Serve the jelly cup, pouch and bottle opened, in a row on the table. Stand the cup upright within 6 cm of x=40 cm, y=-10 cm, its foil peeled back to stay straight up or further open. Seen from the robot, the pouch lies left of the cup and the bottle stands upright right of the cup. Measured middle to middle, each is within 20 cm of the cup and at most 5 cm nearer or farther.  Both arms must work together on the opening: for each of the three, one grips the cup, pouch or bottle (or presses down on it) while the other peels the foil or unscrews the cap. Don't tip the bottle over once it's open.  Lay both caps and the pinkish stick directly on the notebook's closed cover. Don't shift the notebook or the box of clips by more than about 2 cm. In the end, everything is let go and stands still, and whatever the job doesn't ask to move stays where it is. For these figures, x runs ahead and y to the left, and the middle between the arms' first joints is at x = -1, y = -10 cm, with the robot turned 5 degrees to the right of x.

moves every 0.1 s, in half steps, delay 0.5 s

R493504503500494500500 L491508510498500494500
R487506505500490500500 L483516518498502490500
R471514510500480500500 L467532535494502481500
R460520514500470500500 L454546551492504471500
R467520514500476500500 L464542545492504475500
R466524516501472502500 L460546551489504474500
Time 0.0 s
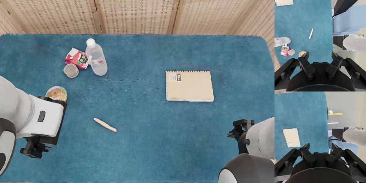C569 R565643261501600498490498401085e551558145 L442642276500600499487499401085e425558160

R464528517501470502500 L461548557490506471500
R456530520501466502500 L456552566489506468500
R465526514501474502500 L466542553492506475500
R461528516501472502495 L463546556491506473500
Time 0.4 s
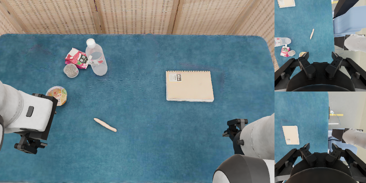C569 R561644262501600498499498400085e552557146 L437646280510599498487499401085e424556165

R459528517501470502495 L465548562490506471500
R453530517501466502500 L459552569491506467500
R462526513501474502500 L466542555492506475500
R460528514500472504500 L464546554490506476500
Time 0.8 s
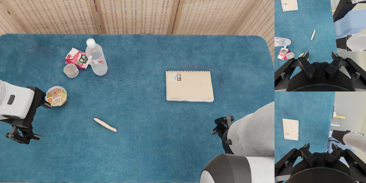C569 R557646264501600498513498401085e554556148 L430652287524597494485497401085e423553177

R459530515500470504500 L465546556489508472500
R453532517500466504500 L459548562488508466500
R460526514502474504500 L465540551489508474500
R459526515500474504500 L460546555489508474500
